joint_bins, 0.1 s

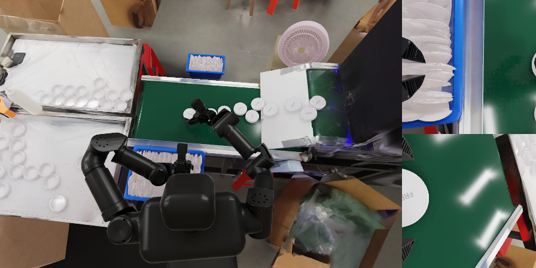R joints -46 -20 48 -77 -31 42 19, 618 6 27, 51 61 -61, 77 -64 0, 94. L joints 80 151 49 -144 134 -27 74, 302 38 62, 42 -6 -90, -16 -99 -1, 17. Camera 0 -44 1245, 36 -1 -93, -7 -100 -2

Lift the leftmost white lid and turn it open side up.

128 128 128 128 128 128 128 255 125 131 125 128 130 125 126 42
